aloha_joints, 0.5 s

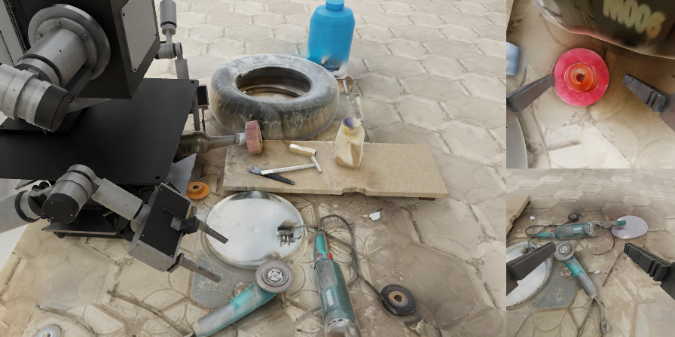R joints 63 -69 -68 -138 27 64 2, 313 -416 287, 78 -3 -63, -2 -100 2, 92. L joints 88 24 -7 -119 -4 34 -15, 95 350 54, 12 -32 -94, -94 -33 0, 92. Camera 418 -939 970, -5 76 -64, 100 7 0
[1.534, 0.426, -0.125, -2.073, -0.075, 0.601, -0.256, 1.00, 1.106, -1.207, -1.179, -2.402, 0.478, 1.111, 0.036, 1.00]

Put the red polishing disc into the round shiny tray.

[1.559, 0.382, -0.154, -2.073, -0.066, 0.558, -0.298, 1.00, 1.106, -1.207, -1.179, -2.402, 0.478, 1.111, 0.036, 1.00]
